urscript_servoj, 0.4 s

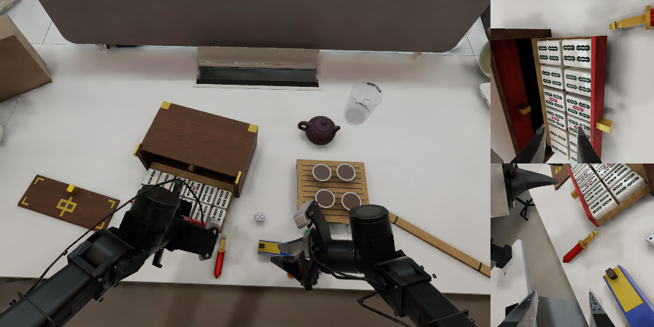R joints 17 86 44 -9 -55 -2, 268 -69 110, 8 88 -46, 68 -39 -62, 43. L joints -30 84 58 -27 -7 81, 342 134 111, 53 -19 -83, -79 26 -56, 25. Camera 154 -3 750, 44 2 -90, 5 -100 0
servoj([0.3050, 1.5076, 0.7599, -0.1618, -0.9633, -0.0416]) # right
rq_move(130) # right
servoj([-0.5229, 1.4709, 1.0042, -0.4800, -0.1183, 1.4210]) # left
rq_move(183) # left

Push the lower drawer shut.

servoj([0.3099, 1.5649, 0.8766, -0.3867, -0.9017, -0.3301]) # right
servoj([-0.5000, 1.4097, 0.9289, -0.4077, -0.0919, 1.0932]) # left
rq_move(186) # left
